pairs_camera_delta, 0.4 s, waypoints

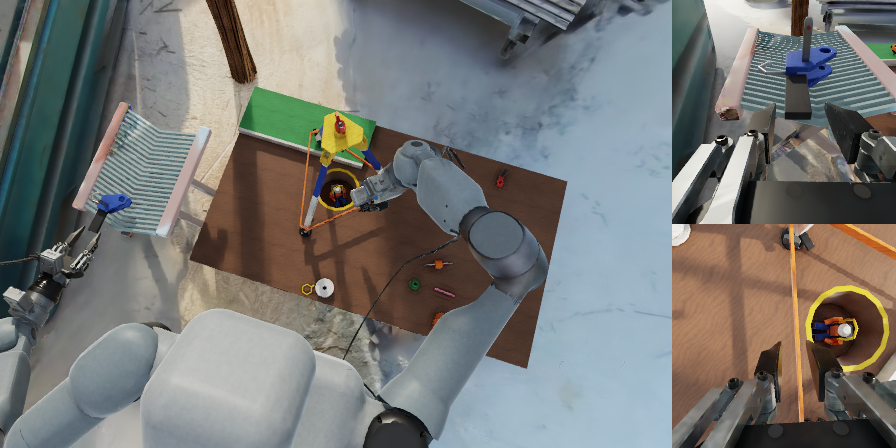R 64 -49 1338, -38 28 88, -42 -90 11, 23. L -612 22 1207, 32 -78 55, 94 33 -8, 43. Camera 1541, 0 -24 -97

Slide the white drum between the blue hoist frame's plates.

R: position x=+15 y=+64 z=-34 rotation rx=-0.6 ry=-0.1 rz=-1.9 grip=+40 | L: position x=+0 y=+0 z=+0 rotation rx=+0.0 ry=+0.0 rz=+0.0 grip=+1
